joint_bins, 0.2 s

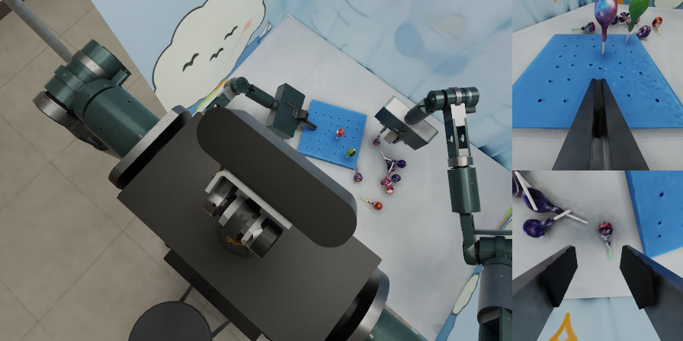R joints -38 85 38 -68 37 95 -132, 524 -124 79, 11 0 -99, 6 100 1, 43. L joints 85 91 90 84 -55 -70 -102, 405 86 31, 33 -78 -53, -92 -39 0, 0. Camera -12 -26 1006, 18 16 -97, 65 -76 0

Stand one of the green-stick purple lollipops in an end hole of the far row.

126 128 121 117 125 129 130 141 128 128 128 128 128 128 128 0
